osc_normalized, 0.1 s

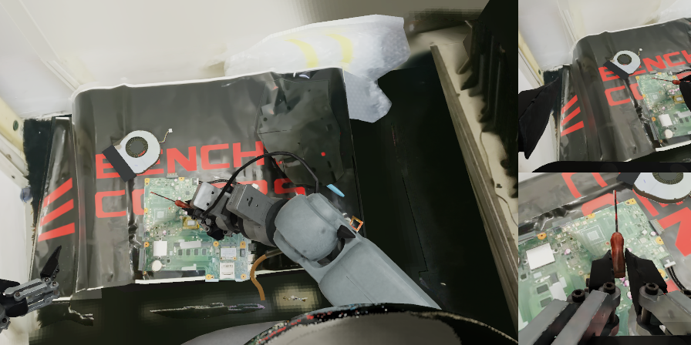R 395 136 56, 35 66 -67, 89 -46 1, 11. L 308 339 269, 80 -21 -56, -26 -97 -2, 92. Camera 123 30 1068, 30 -3 -95, -9 -100 0

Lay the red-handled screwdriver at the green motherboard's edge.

[-0.020, 0.103, 0.007, 0.001, -0.002, 0.005, 1.00, 0.000, 0.000, 0.000, 0.000, 0.000, 0.000, -1.00]
